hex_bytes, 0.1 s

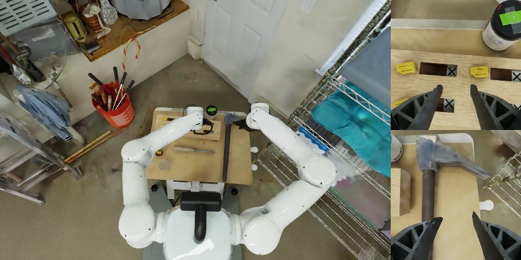R 300 1033 538, 2 96 26, 99 1 -11, 43. L 19 1105 607, 1 92 39, 100 0 -3, 40. Camera 1220, 2 89 45, 100 -2 0

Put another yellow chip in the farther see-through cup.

8008008008008008007AC82986787F8087FB800840
